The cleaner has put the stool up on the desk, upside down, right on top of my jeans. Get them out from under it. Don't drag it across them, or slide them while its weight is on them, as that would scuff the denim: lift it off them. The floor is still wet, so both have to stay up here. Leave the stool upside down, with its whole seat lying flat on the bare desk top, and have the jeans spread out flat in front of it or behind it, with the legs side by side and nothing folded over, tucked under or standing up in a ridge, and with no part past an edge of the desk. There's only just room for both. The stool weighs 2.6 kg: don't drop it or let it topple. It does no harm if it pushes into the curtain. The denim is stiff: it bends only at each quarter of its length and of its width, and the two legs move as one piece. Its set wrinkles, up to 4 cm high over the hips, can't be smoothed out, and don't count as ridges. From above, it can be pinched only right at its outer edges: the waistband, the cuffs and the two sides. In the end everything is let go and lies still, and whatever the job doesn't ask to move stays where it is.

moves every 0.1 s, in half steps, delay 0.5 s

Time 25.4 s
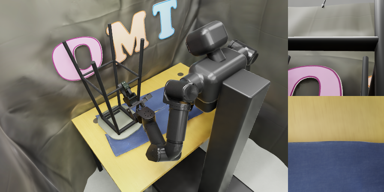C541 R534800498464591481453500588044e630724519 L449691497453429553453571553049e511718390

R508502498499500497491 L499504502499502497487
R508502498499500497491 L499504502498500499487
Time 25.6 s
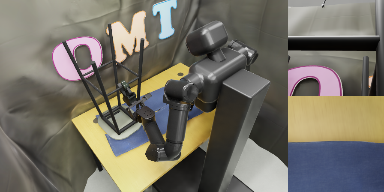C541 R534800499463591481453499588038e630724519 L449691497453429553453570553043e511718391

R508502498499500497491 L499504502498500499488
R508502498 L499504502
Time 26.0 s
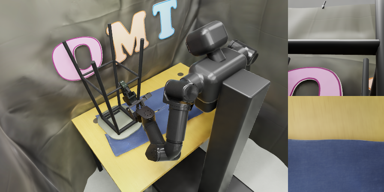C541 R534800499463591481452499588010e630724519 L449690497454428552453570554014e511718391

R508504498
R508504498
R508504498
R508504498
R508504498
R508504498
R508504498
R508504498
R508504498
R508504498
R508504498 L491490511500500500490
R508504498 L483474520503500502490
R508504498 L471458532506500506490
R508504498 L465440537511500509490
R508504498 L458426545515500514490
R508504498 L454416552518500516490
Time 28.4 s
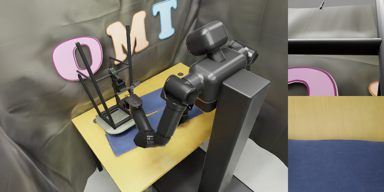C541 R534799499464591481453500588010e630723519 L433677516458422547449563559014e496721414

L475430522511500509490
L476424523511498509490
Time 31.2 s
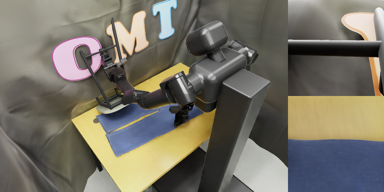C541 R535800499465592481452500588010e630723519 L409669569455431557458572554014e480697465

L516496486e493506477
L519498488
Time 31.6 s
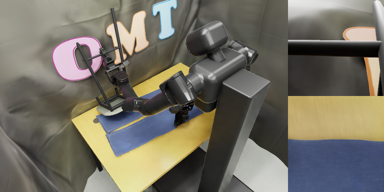C541 R535800499465592481452500588010e630723519 L414670563456430556457571555014e481703457

L514498490
L511498490
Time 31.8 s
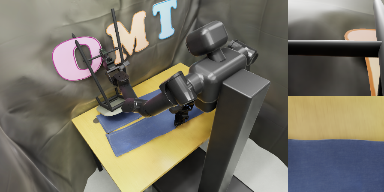C541 R535800499465592481452500588010e630723519 L414671562456430556457571555014e480704455

L509496494
L507496497
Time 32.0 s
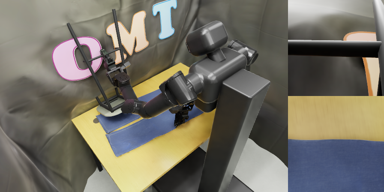C541 R535800499465592481452500588010e630723519 L416671561456430556457571556014e480705453

L506494499
L504494500
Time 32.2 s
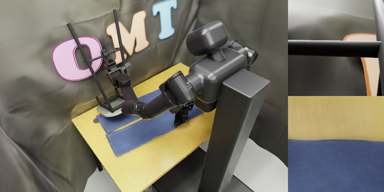C541 R535800499465592481452500588010e630723519 L417671560456429556457571556014e480706452

L504494500
L504494500
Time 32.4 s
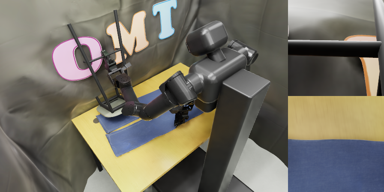C541 R535800499465592481452500588010e630723519 L417672559456429556457571556014e481706451

L504494500
L503494502
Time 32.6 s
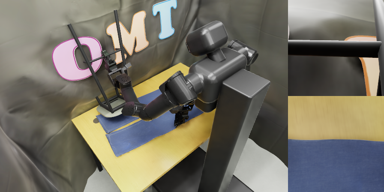C541 R535800499465592481452500588010e630723519 L418672558456429556457571556014e481706450

L502494501
L502496501
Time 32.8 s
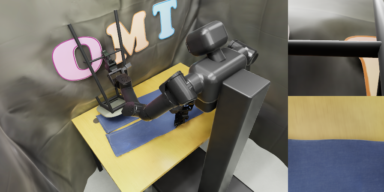C541 R535800499465592481452500588010e630723519 L418672558457429556457571556014e481707450

L502496501
L502496501
L502496501
L502496501
L501496498
L501496498
L501496498
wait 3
R516496489
R534490476
R555494461498494499491
R562498449497490501491
R544500459497494501491
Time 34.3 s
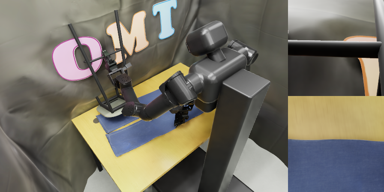C541 R535800499465592481452500588010e630723519 L418672559457429556457571556014e481707451

R545498457497494498491
R553496453498492499491
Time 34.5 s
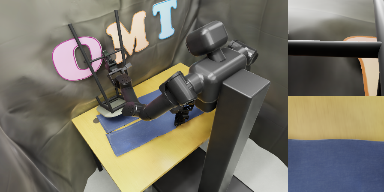C541 R536799498464592482453499588010e632723519 L418672559457429556457571556014e481707450

R545500457497494498491
R545500457496494500491
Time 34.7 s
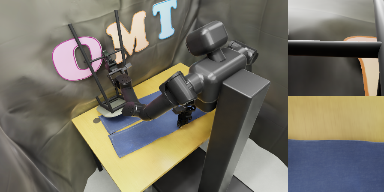C541 R542799495464592482451498587010e636722518 L418672558457429556457571556014e481707450

R553496455497492501491
R548498457497492498492
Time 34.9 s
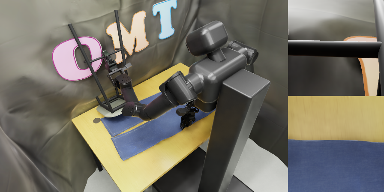C541 R546799492464592481450498586010e640721517 L418672558457429556457571556014e481707450

R544498455496492500492
R548496457497494501492
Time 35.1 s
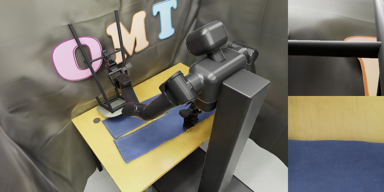C541 R551799489465592481448498585010e644721517 L418672558457429556457571556014e481707450

R547498458497494498492
R538496462496494500492
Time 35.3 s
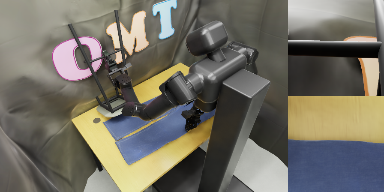C541 R555799486465592480447498585010e647719516 L418672558457429556457571556014e481707450

R533496469497494501492
R534496467497496498492
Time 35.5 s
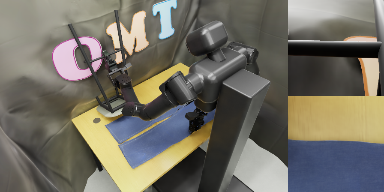C541 R559799483466592479445498583010e650718516 L418672558457429556457571556014e481707450

R526496469
R523496474496496500492
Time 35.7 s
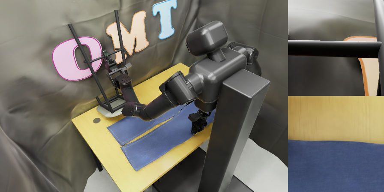C541 R564799479466592479443498582010e653717516 L418672558457429556457571556014e481707450

R516496482
R512496484
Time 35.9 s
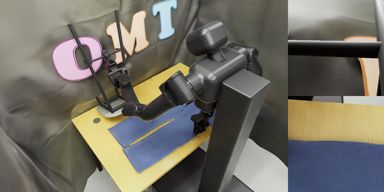C541 R567799477466592478442498581010e655715515 L418672558457429556457571556014e481707450

R511496483
R514496481
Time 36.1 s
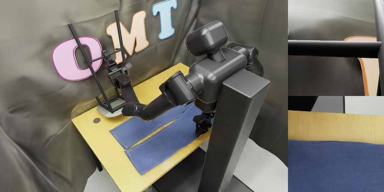C541 R570799475467592478441498581010e657715515 L418672558457429556457571556014e481707450

R514496481498496499492
R515496479
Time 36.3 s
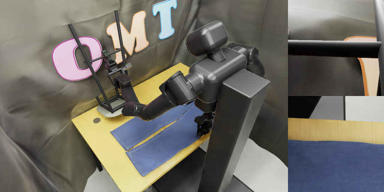C541 R571799474467592477441499580010e658714515 L418672558457429556457571556014e481707450

R511496483
R507496488
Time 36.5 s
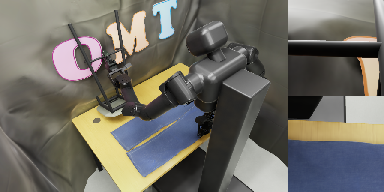C541 R572799473467592477440499580010e659714515 L418672558457429556457571556014e481707450

R504496490
R504496490
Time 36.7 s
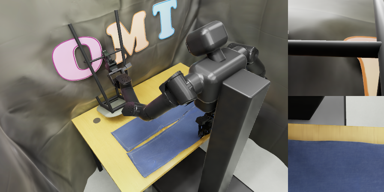C541 R573799473467592477440499580010e659713514 L418672558457429556457571556014e481707450

R504496490
R504496490
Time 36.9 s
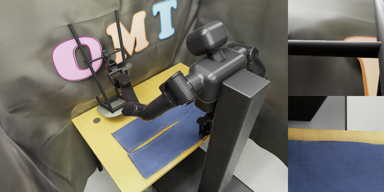C541 R574799471468592477439499580010e660713514 L418672558457429556457571556014e481707450

R503496492
R501498494
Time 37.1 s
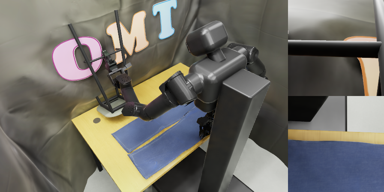C541 R575799471468592477439499580010e660713514 L418672558457429556457571556014e481707450

hold
hold
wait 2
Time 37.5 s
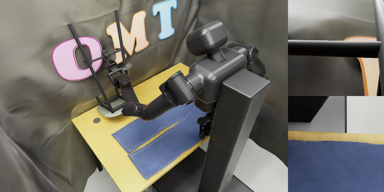C541 R575799471468592476439499579010e660713514 L418672558457429556457571556014e481707450

hold
R503500502 L518510478
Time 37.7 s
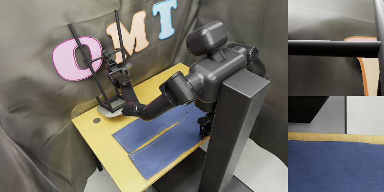C541 R575799470468592476439500579010e660713514 L418672558457429556457571556014e481707450

R506500506499498502491 L535518455
R505500508 L529518461
R505500510503498499492 L526526462
R506500513 L533534454
R506502513 L531536458
R505502515502498501492 L531540458
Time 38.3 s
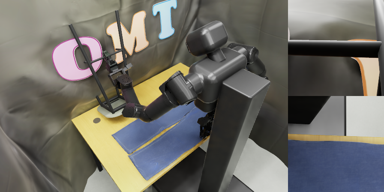C541 R576799470468591475439500579010e660712515 L421672556457429556457570557014e481708447

R505502515 L535544451
R503502514502498501492 L530542460
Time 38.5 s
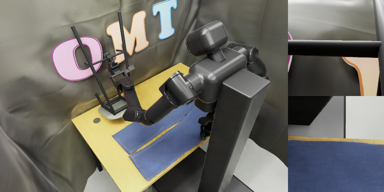C541 R576799470468591474438500578010e661712515 L424673552457428555457570557014e482711442

R500500512 L529546461
R498500511 L530550460
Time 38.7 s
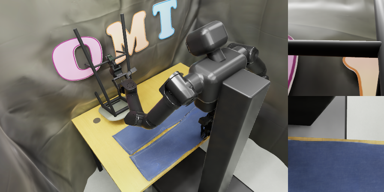C541 R577799470468591474437500578010e661711516 L427675547458428555456569557014e484713437

R496500510 L521542473495500497490
R496502510 L515542479493500496490
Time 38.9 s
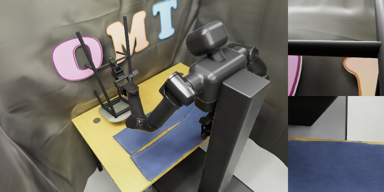C541 R578799471468591474437500577010e662711516 L431677542458428555456569558014e485715432

R496502510 L516544477493500496490
R497502508 L515544479495500497490
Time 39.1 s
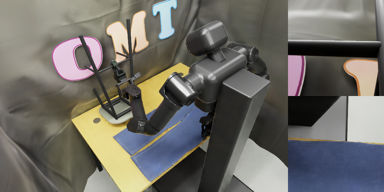C541 R578799471469591473436500577010e662710517 L434679538458428554456569558014e487717427

R497502508 L511542483495500497490
R499502506 L507540488493500496490
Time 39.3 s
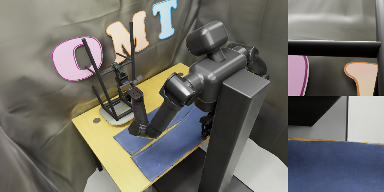C541 R578799471469591473436500577010e662710517 L437681534458427554456569558014e489718424

R500500504 L507540493493500496490
R499500502 L502536497493498496490
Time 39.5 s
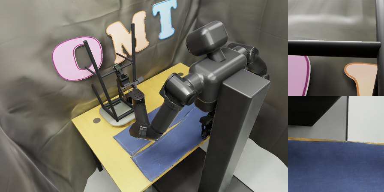C541 R578799471469591473436500577010e662710517 L439683532458427554456569558014e490718421

L502536497491498495490
L503538495491500495490
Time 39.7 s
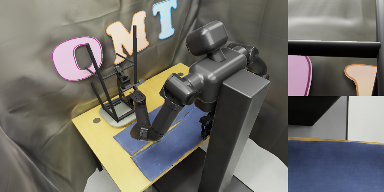C541 R578799472469591473436500577010e662710517 L441685530458427554456568558014e491719419

L503538495493500496490
L503538495493500496490
